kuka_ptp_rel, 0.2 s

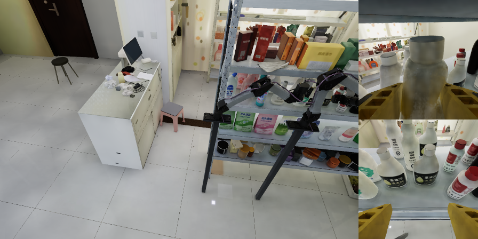R joints -91 80 56 -69 -60 -93, 136 -531 181, 86 0 -51, 0 -100 0, 74. L joints -81 145 115 33 -49 3, 225 -324 209, 84 -53 3, -53 -85 -3, 46. Camera -1119 448 1031, 72 10 -69, 14 -99 0

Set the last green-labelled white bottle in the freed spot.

R: GRIP(74.0)
L: PTP_REL {A1 0.13, A2 0.64, A3 -0.71, A4 1.74, A5 0.08, A6 0.07}
L: GRIP(29.1)
